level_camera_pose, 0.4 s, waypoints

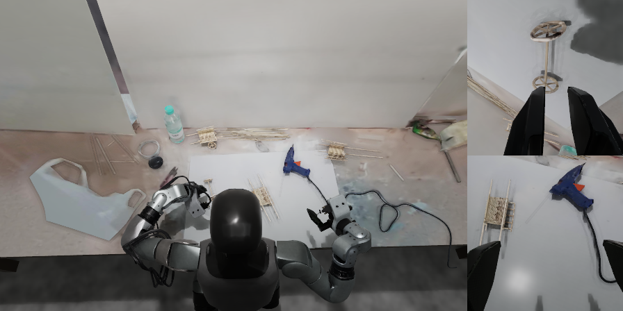R 300 878 289, -33 58 74, 92 2 40, 82. L -103 997 386, 35 86 38, -85 46 -25, 18. Camera 1069, 2 88 47, 100 -2 0
R575719322467558574592502540082 L474749346535586538415546475018

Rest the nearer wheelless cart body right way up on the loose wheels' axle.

L475748346536585538415547474018
